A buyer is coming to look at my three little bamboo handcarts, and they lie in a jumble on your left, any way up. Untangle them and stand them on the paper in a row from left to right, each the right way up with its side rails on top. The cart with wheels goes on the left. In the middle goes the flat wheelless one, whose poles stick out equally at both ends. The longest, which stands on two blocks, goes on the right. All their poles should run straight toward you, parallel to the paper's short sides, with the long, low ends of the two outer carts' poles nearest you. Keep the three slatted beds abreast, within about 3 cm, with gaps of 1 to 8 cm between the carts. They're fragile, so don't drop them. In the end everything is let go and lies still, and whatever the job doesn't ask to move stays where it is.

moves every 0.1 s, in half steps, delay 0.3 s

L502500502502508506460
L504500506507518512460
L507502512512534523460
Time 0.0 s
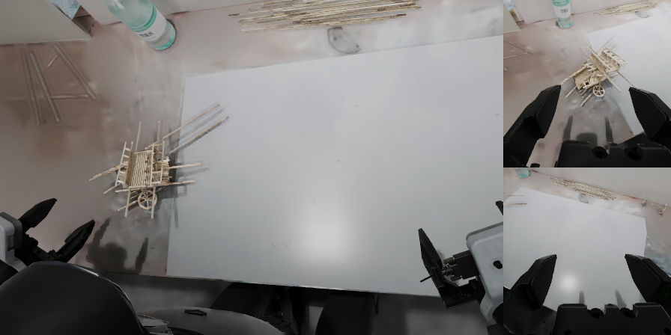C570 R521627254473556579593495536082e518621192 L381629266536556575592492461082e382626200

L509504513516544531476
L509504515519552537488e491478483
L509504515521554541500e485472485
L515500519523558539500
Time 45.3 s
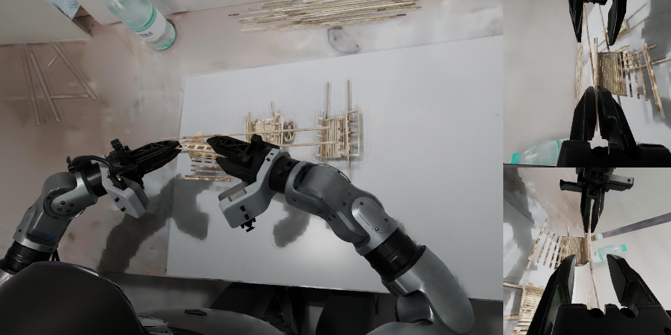C570 R442630285408516537501409542037e513627229 L432628290582538544498577437004e370611224

R493500509
R490500507
R490502507
R492502507
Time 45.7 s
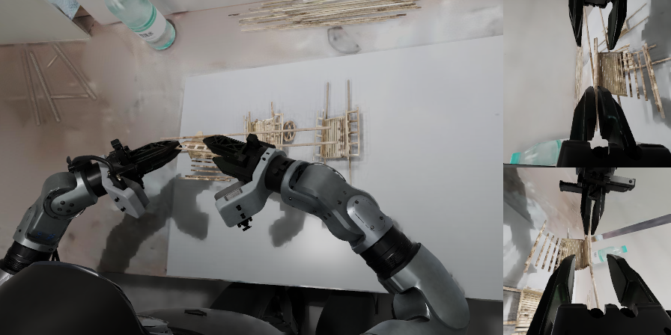C570 R440630286408516537501409542037e512627230 L432628290582538544498577437004e370611224

R493500509
R494500506
R496498504502500502464
R498498504502500502464
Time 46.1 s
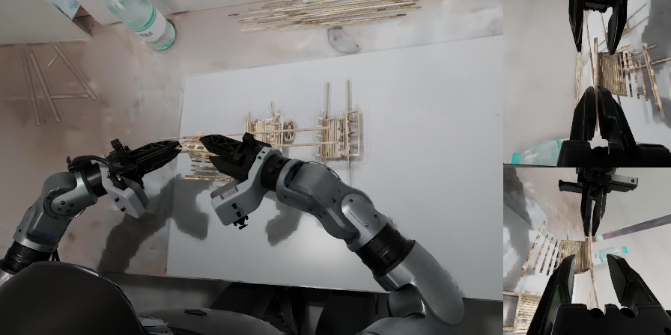C570 R439630286408516537501409542037e511628230 L432628290582538544498577437004e370611224

R498498504502500500478
R498496502
R498496502
R498496502
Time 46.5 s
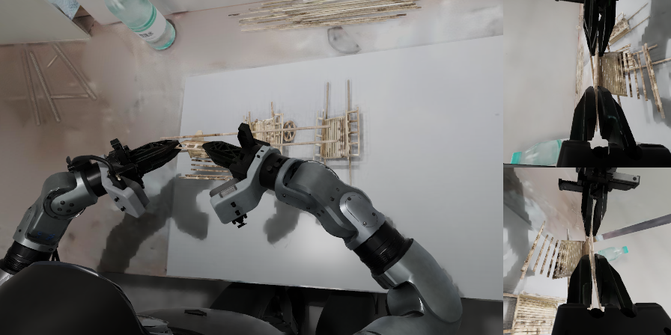C570 R438631287408515537502409542005e511628231 L432627291582538544498578437004e370611224

hold
hold
hold
hold
